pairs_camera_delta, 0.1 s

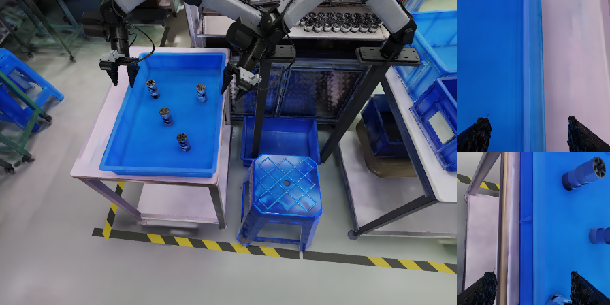R 6 -201 816, -47 78 42, -86 -30 -42, 55. L -377 -248 852, -7 92 38, -100 -8 1, 56. Camera 607, -3 -50 -87

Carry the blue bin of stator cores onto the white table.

done
